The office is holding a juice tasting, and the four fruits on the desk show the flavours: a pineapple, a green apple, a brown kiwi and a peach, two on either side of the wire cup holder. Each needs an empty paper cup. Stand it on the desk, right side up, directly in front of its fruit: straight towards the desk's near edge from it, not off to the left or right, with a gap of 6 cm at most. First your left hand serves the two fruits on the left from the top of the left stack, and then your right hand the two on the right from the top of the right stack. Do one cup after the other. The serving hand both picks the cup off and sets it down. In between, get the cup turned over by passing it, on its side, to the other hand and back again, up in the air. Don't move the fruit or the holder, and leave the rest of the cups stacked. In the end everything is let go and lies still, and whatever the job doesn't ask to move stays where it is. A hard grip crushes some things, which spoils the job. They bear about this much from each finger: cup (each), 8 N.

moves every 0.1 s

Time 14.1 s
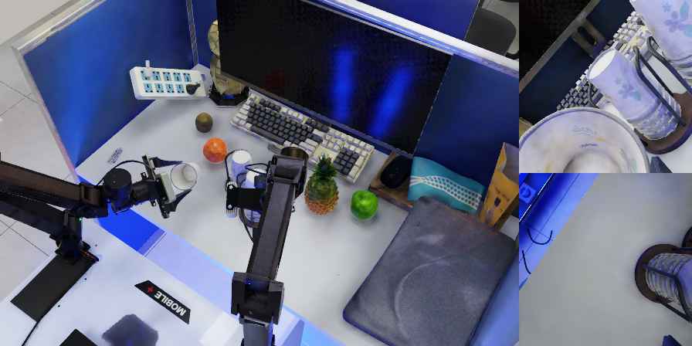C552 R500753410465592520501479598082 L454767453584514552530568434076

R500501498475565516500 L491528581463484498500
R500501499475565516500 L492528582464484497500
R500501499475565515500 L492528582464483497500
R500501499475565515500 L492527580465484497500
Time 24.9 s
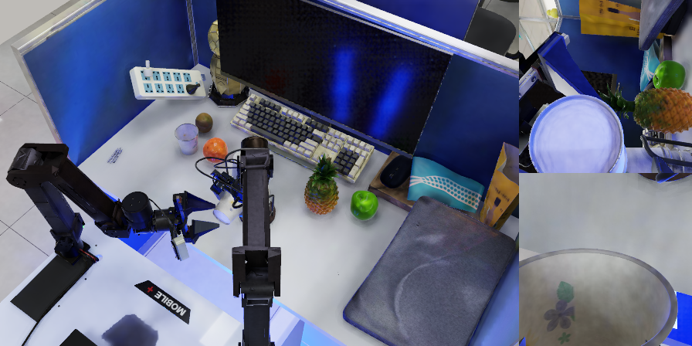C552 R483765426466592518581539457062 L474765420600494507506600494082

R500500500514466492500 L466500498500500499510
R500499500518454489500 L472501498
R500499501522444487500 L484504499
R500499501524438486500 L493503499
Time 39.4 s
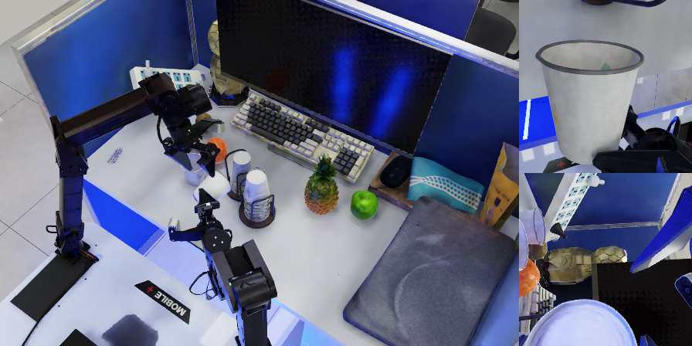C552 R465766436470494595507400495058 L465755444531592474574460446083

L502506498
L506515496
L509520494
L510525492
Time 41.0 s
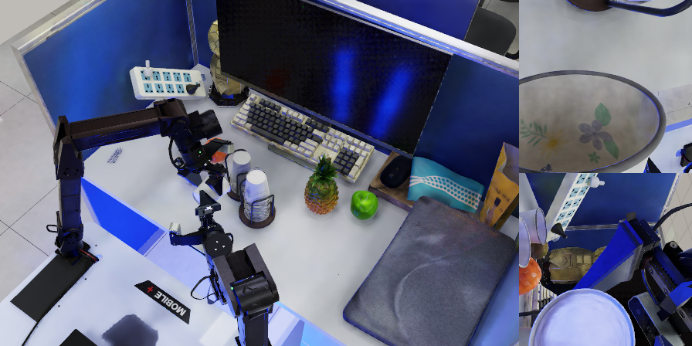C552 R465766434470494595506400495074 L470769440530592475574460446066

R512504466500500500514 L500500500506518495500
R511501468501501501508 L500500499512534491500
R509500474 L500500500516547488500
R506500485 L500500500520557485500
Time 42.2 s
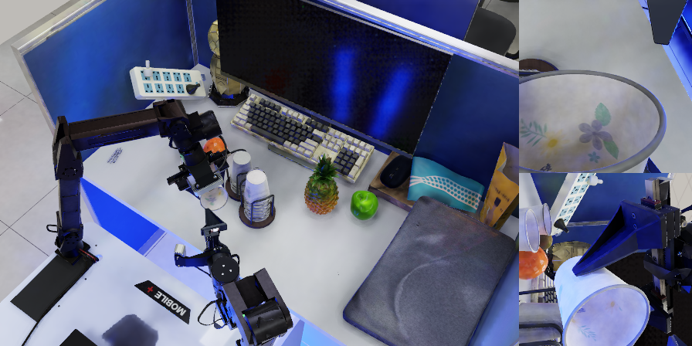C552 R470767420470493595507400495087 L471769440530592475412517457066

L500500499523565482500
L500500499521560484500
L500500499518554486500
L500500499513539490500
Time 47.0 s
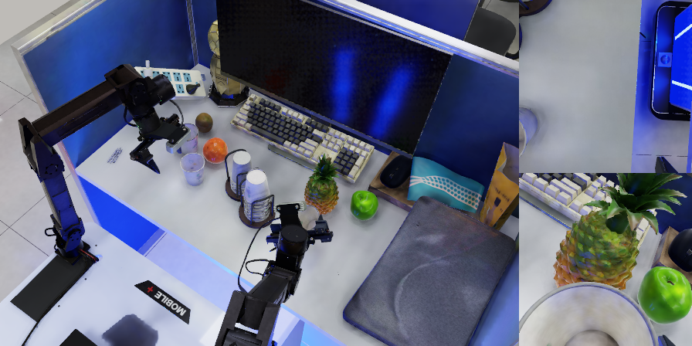C552 R533777427531533589590460484076 L444756454531591474446495416082

R575526518490516534500 L500501500477435518500
R569525516491516531500 L500501500477435518500
R548524511493512524500 L500500500478436518500
R533523507495508518500 L500501500478438517500
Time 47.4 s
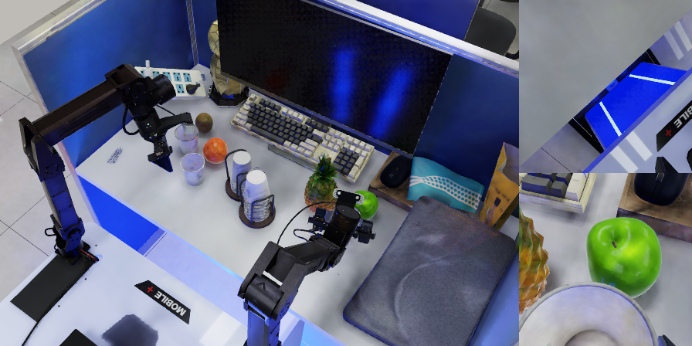C552 R561787434532556577594495465076 L444756453531591474533464413082

R513520503497503510500 L500501501482449514500
R504517501499501504500 L500501501486459511500
R499512501 L500501501491475507500
R499509501 L500501501495486504500
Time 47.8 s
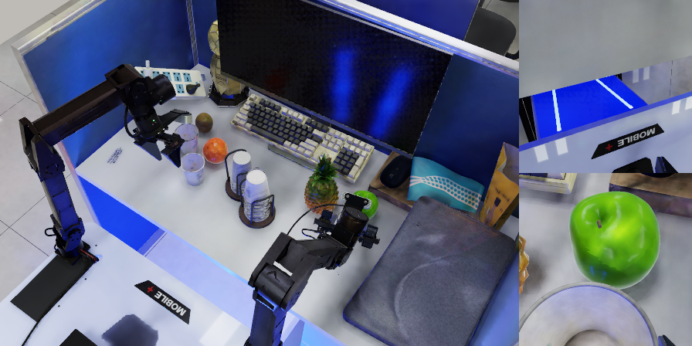C552 R564793434530560574593500463076 L444756453531591474570459441082

R499504501 L500501501499494502500
R499504500 L500501501500497501500
R498504499499500501512
R498503499499500501512 L499501502
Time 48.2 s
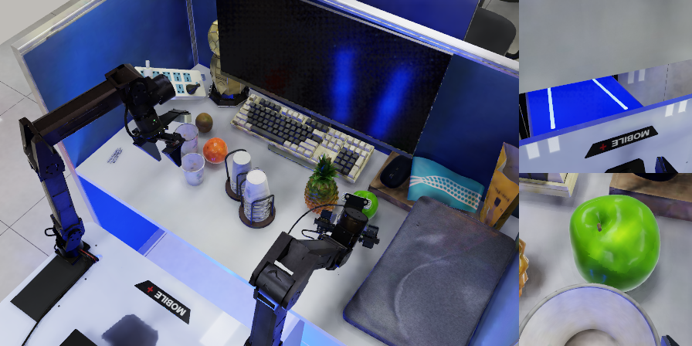C552 R564793435530558575593500463083 L444756453531591473573459446082

R498503499499500501508
R499503499
R499502499
hold
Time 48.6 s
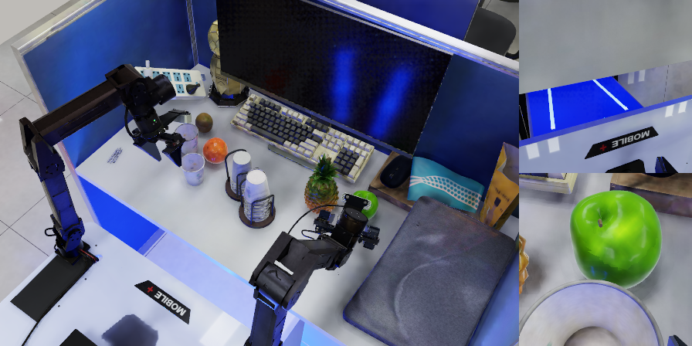C552 R563793434530559575593500463088 L444756453531591474573459446082

hold
hold
hold
R499494498
R498488496
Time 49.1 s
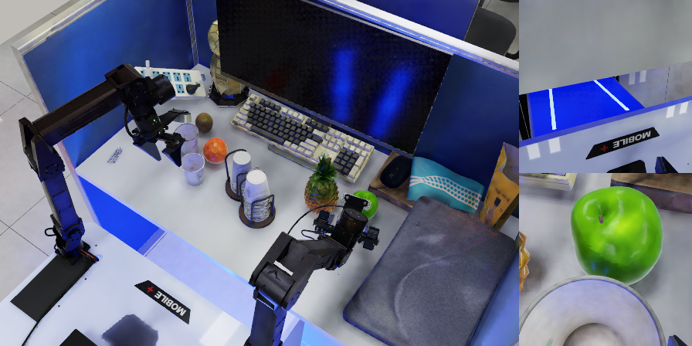C552 R563794434530560575593500463088 L444756454531591474574460446082

R497474492
R496465489
R491465491
R484472494
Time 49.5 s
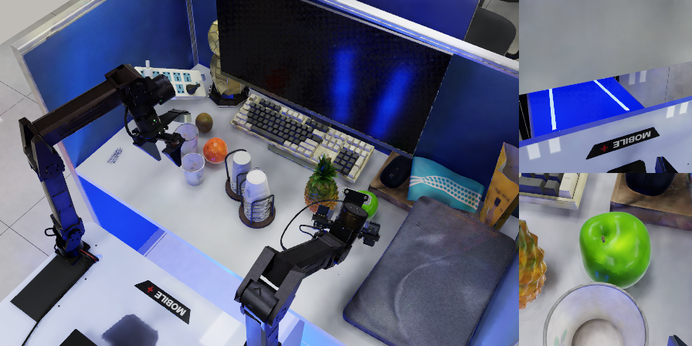C552 R561783431530559575593500463088 L444756454531591474574460446082

R469476500
R457475505500499500500
R445472508500499499483
R439471507499501500483
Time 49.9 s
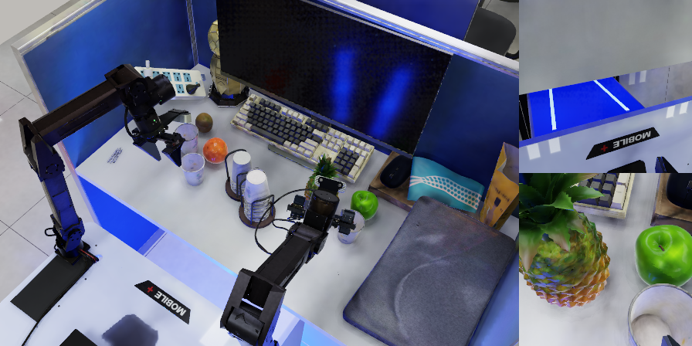C552 R542772433527559576594499466076 L443756454531591474574460446082

R436469507499501500490
R437468507
R438474507
R438479507
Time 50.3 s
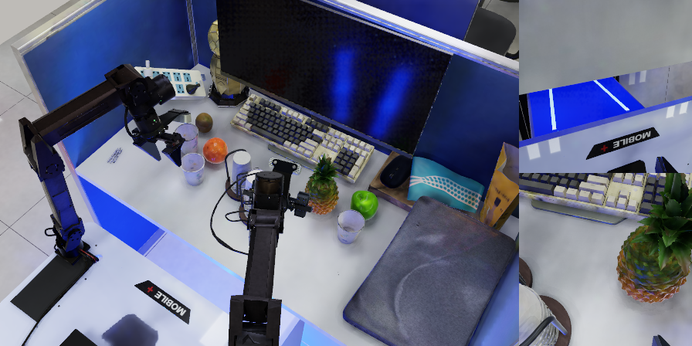C552 R515761437526559576595499469071 L443756454531591474574460446082

R445488506500503500500
R452494505
R469497504
R481497503
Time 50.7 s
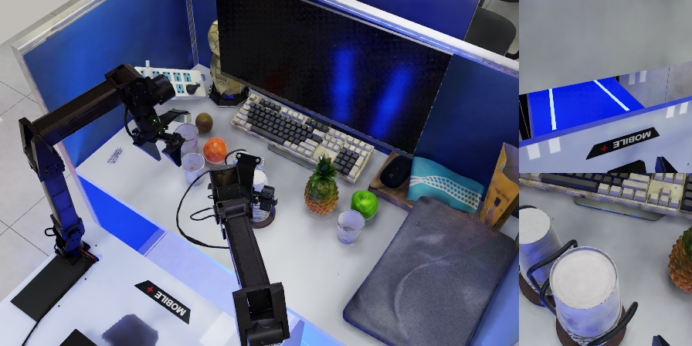C552 R497759439526560576595498469071 L443756454531591474574460446082

R495497502
R500497501
R503496500
R503496501
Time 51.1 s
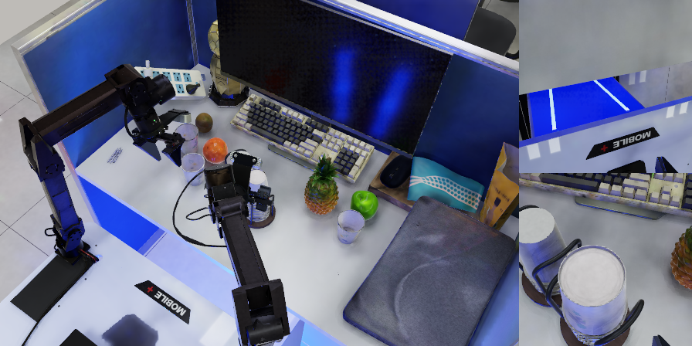C552 R495760439527560575595498468071 L443756454531591474574460446082

R502496501
R502496501
R502498500
hold
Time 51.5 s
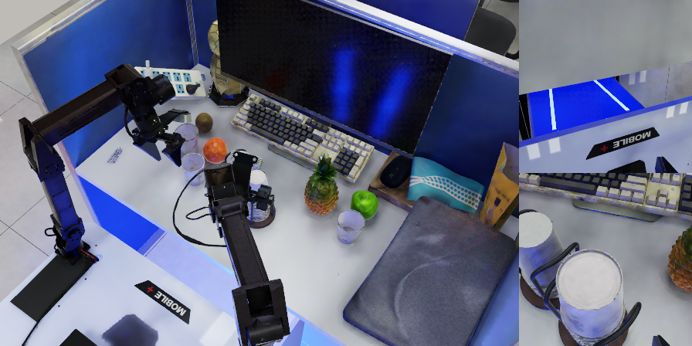C552 R496759439528559576594498467071 L443756454531591474574460446082

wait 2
R501502503
R502504507
R505510516
R507514524
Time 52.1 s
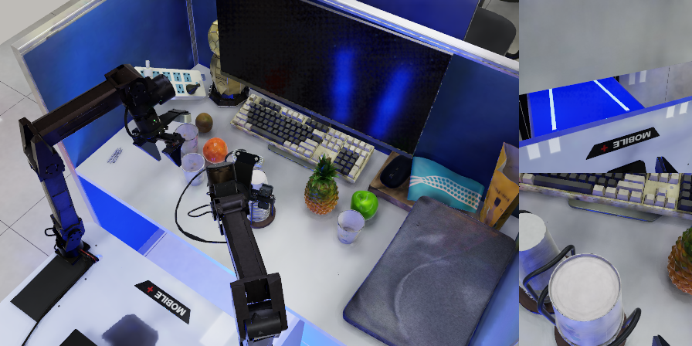C552 R497761441529560575594497465071 L443756454531591474574460446082

R508518529
R508518531
R506514525502498500500
R504509519502497500500
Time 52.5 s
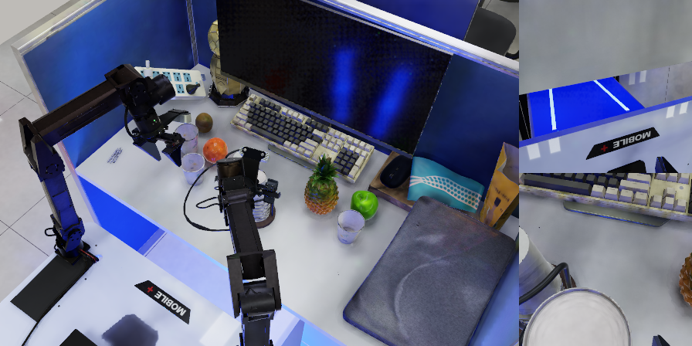C552 R501769452529560574594497465071 L443756454531591474574460446082

R501502511502498500482
R500500506501498500482
R499498503501499500490
R500498502
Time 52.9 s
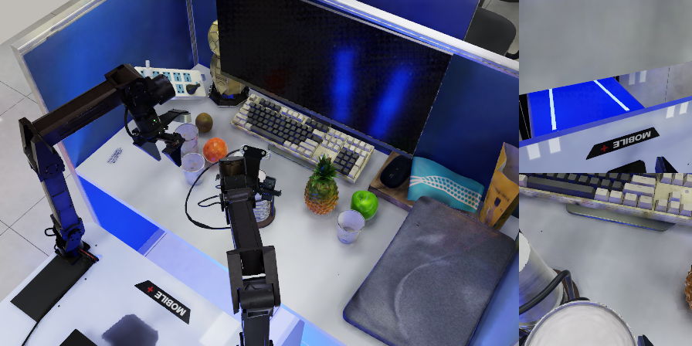C552 R501770453528560575594498466055 L443756454531591474574460446082

R500492502
R500486502
R500470501
R500458500
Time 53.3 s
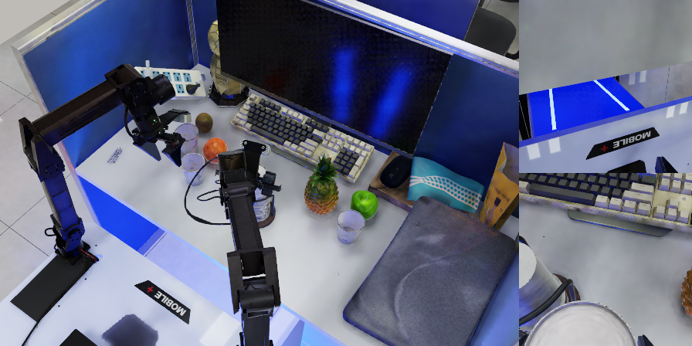C552 R501766454528560575594497467055 L443756454531591474574460446082

R500449500
R500452498
R498468492
R495482488
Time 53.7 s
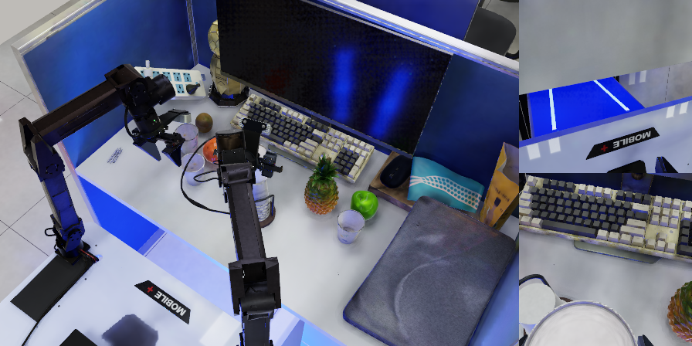C552 R500747454528558576594498466055 L443756454531591474574460446082

R488495479
R482497472
R477501464501499499500
R476506460501499497500
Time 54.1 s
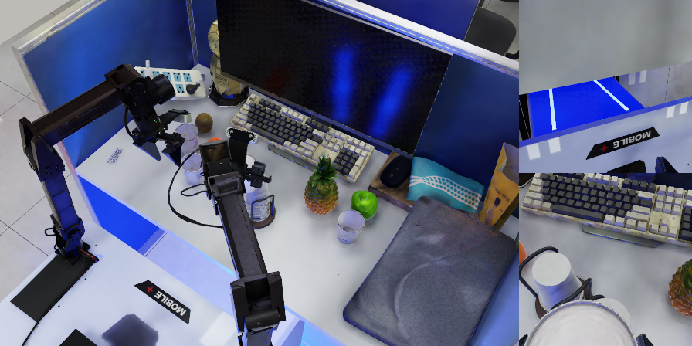C552 R494745445528558576595497468055 L443756454531591474574460446082

R475511459504494488500
R476514461507489480500
R477515471512482468500
R477513481516478460500
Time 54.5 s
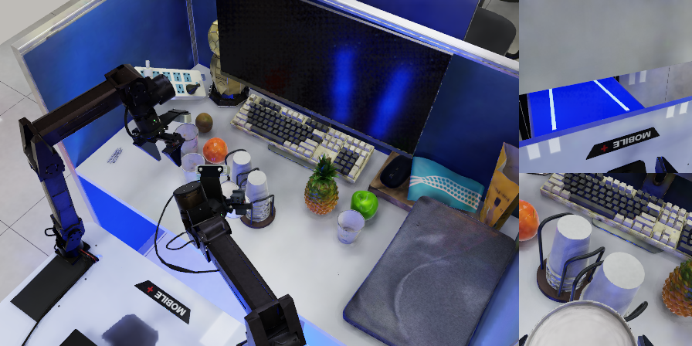C552 R483753429527542587594470485055 L443756454531591474574460446082

R478512496519475454500
R478508506520474453500
R476506513520472453500 L504500498
R473507516520471452500 L507500497
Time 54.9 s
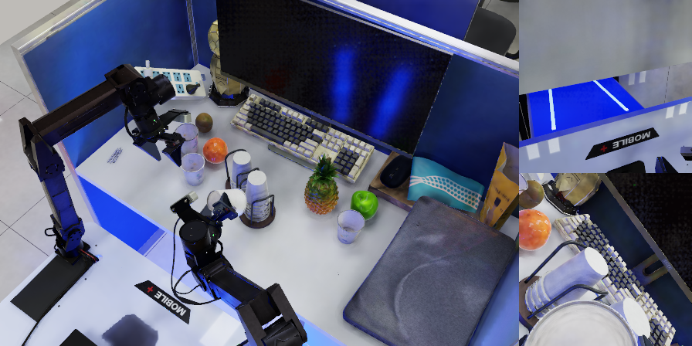C552 R476760430513515598570429502055 L444756454531591474574460446082

R473507515520471453500 L519498492
R473506513520471454500 L531497486
R477503509517476463500 L541496481
R481502505514481471500 L545496480
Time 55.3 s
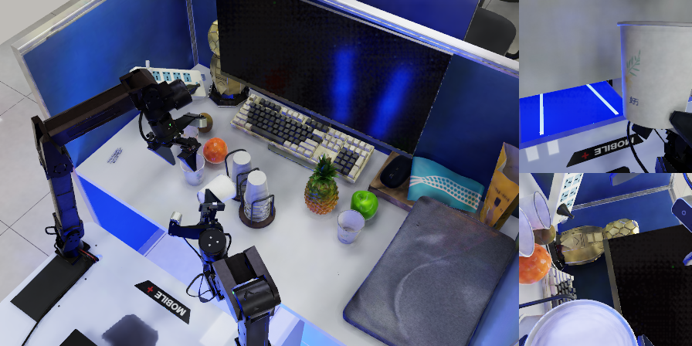C552 R467767436479497598518402500055 L456755448531592474573460445082

R488500502509488483500 L537497483
R493499500505493491500 L527498488
R496497499503497497500 L513499495
R498498498502498499500 L505501499
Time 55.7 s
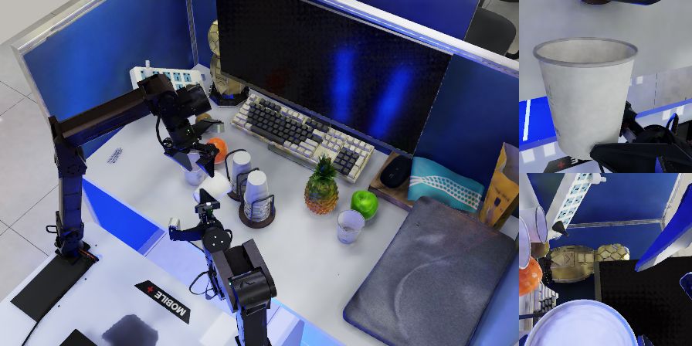C552 R465767437471494596507400496055 L465754444531591474573460445082

R498499498 L501501500
R498499498
R499500499
R499500499
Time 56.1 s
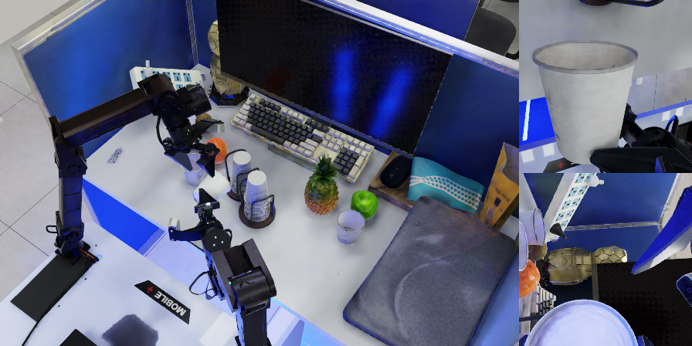C552 R465766437470493595507400495055 L465754444531592475574460446082

hold
hold
hold
L501503499
L502507498
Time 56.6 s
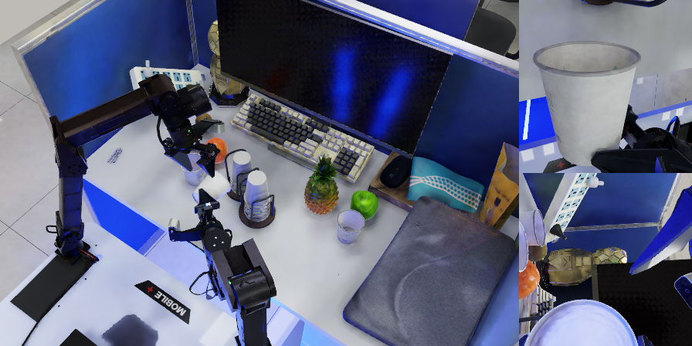C552 R465766437470493595507400495055 L465755444531592475574460446082

L505516496
L508521494
L511524493
L513525493
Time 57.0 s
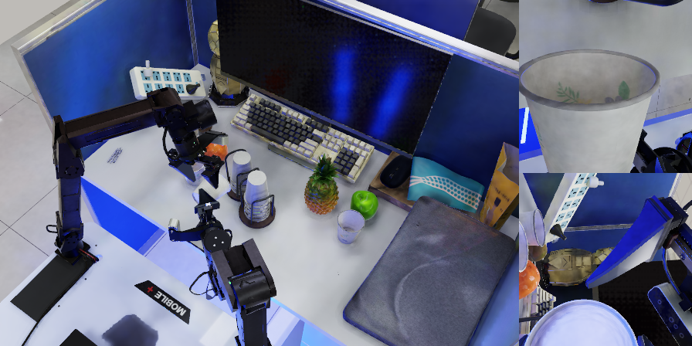C552 R465766437470493595507400495055 L467765441529592474575461446082

L511519495
L509513497
L505506499501500498477
L503501499501500499477
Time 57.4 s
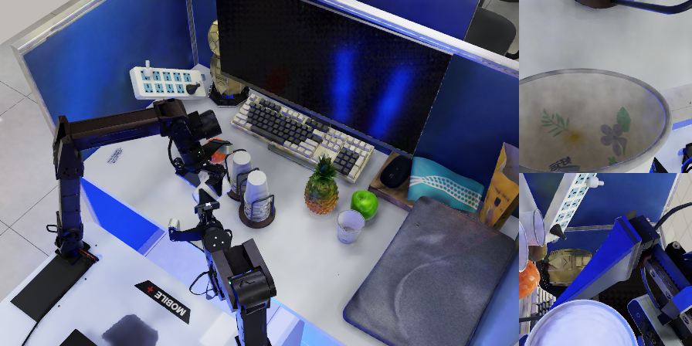C552 R465766436470493595507400495055 L470770440530592474575461446067

L502499499500500499487
hold
R501500500500500500516
R501500500500500500516
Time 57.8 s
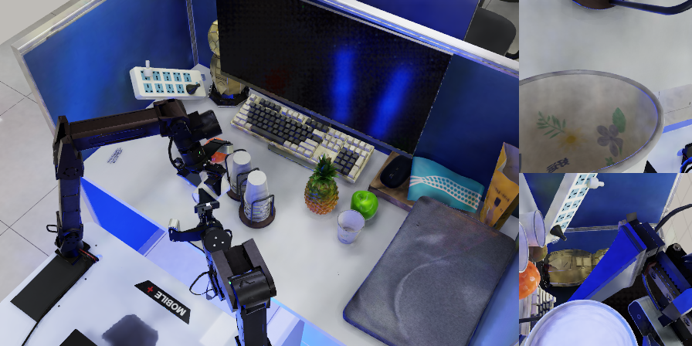C552 R465766436470493595507400495065 L470770440530592474575461446062

R503500492500500500510
R504501485 L500499500501501499500
R508501474500500500517 L500499500503510497500
R511501466501501500517 L500499500506518495500
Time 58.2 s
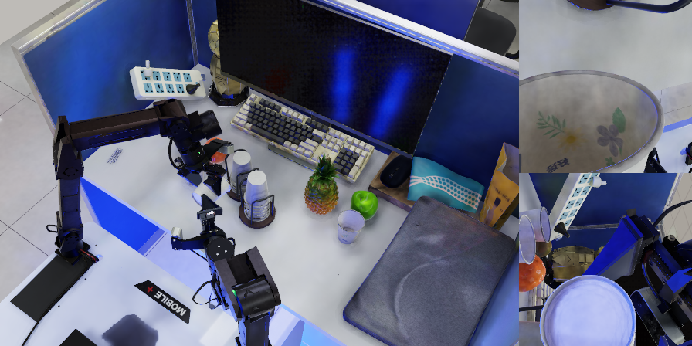C552 R467767429470494595507400496082 L470770440530592475570461441062

R510501468501501500510 L500499500512534491500
R508501473 L499500499516546487500
R505500484 L499500499520557485500
R503500493 L500500500522562483500
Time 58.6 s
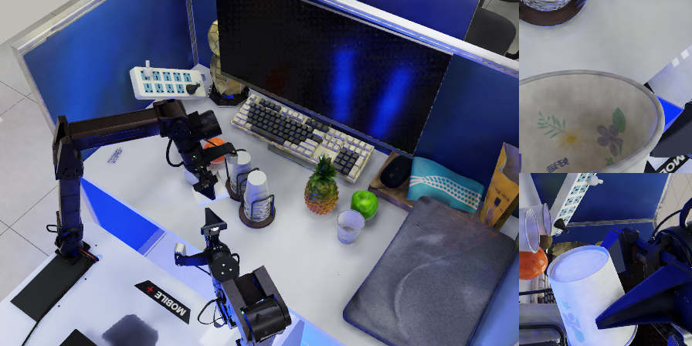C552 R470767420470493595507400494088 L470770440530592475530466411062

R501501498 L500499500523565482500
R501502499 L500500500523565482500
L500500500523565482500
L500499500523565482500
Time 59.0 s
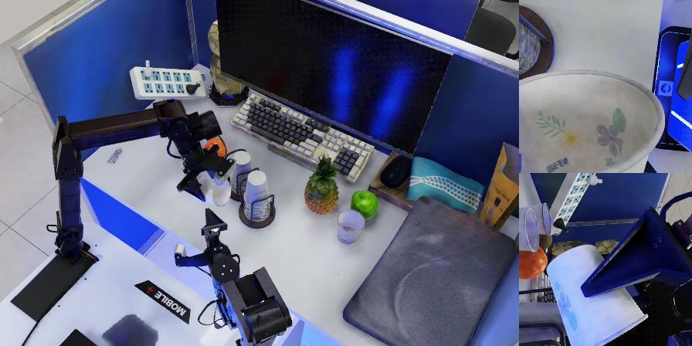C552 R470767420470493595507400494088 L470770440530592475443496418062

L500499500523566482500
L500499500523566482500
L499499499523565482500
L499499499523565482500
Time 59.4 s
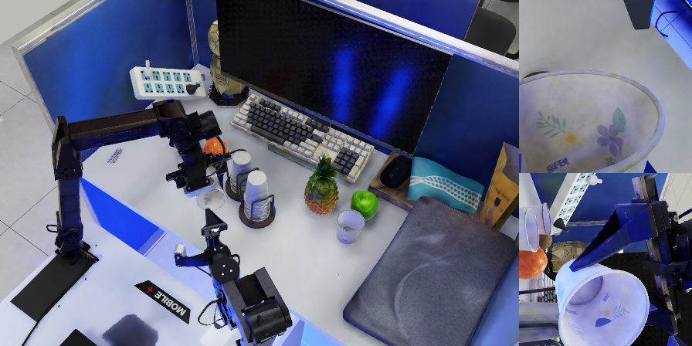C552 R470767420470493595507400494088 L470769440531592475405528487062

L499499499521560484500
L500500499519554486500
L499500499513539490500
L499500499509527493500
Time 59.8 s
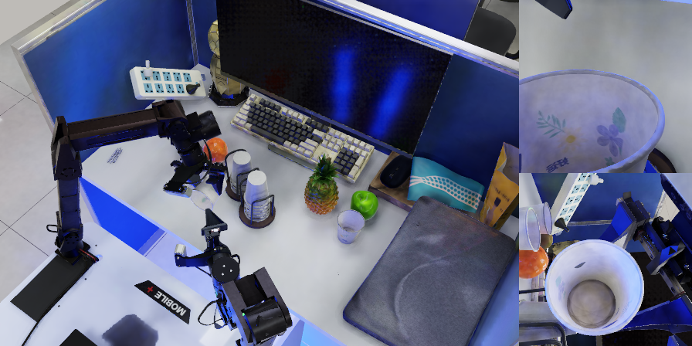C552 R470768420470493595507400495088 L470769440531592475421539547062

L499500499504514497500
L499500499501506499500
hold
hold
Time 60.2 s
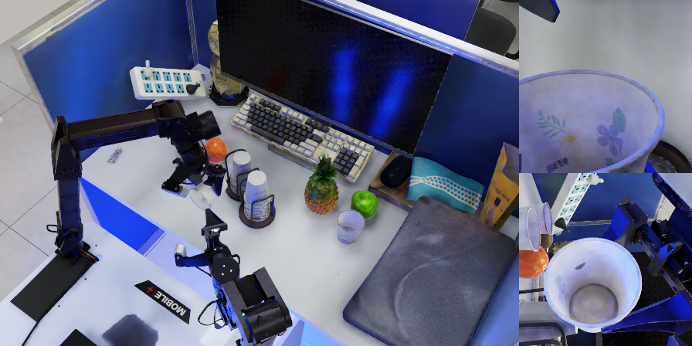C552 R470768420470493595507400495088 L470769440531592475425539554062

hold
R497499503
R495499506
R491497515
R489496522
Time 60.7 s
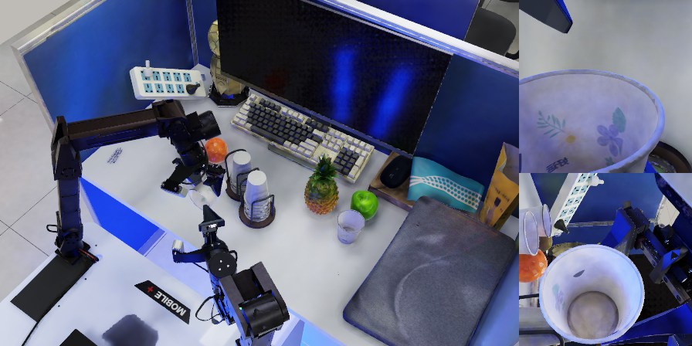C552 R468767424471493595507400495088 L470769439530592475426539554062

R489496527
R490498529
R492499523
R494499517
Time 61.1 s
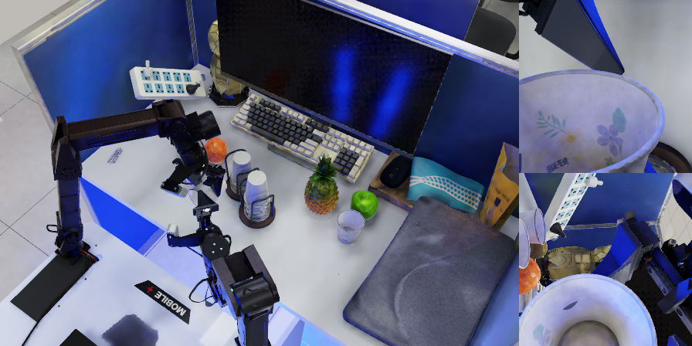C552 R465766432471493595507400495088 L470769439530592474426539554062

R496499509500499500482
R498500504500499500482
R499500501500499500490
hold
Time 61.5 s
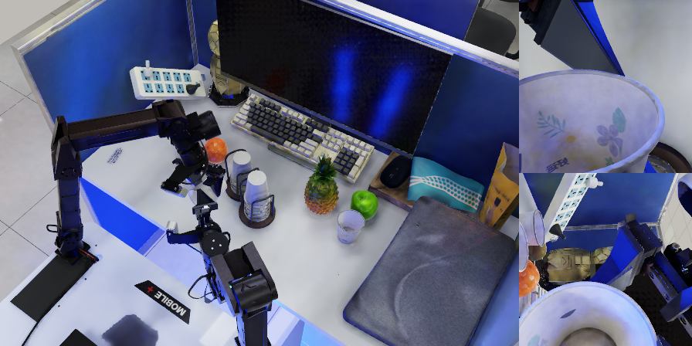C552 R464766434471493595506400495072 L470769439530592474426539554062

L500500501500500500521
L500500501500500500521
L497491502500500500513
L494483504
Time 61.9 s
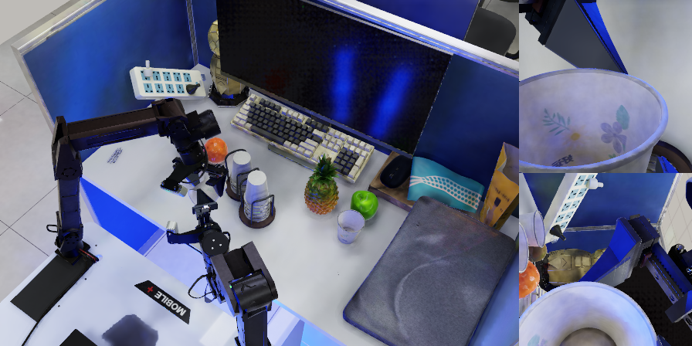C552 R464766435470493595506400495072 L470767439530592474426540554082

L489471507
L486465510
R504500498498502504500 L482472509
R507500495497504508500 L480483507
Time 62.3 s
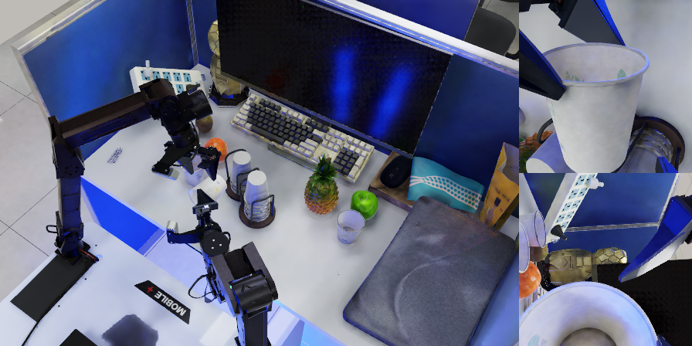C552 R464766434471494596509400496072 L466756443531592474426540554082

R519500488493510518500 L472494508
R527501482489514526500 L465498510
R536501478486519535500 L456502513
R540504475483521539500 L453503514
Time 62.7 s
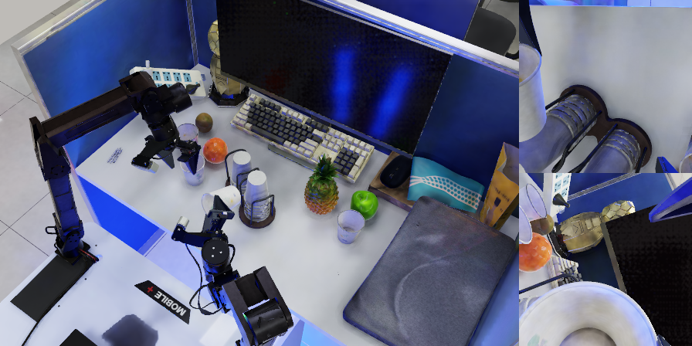C552 R475764427491499600541409503072 L452755448530592474425540553082

R547511480482522541500 L456503513
R552519485481523541500 L460503511
R561529499480523542500 L472503508
R568532511481523542500 L481502505
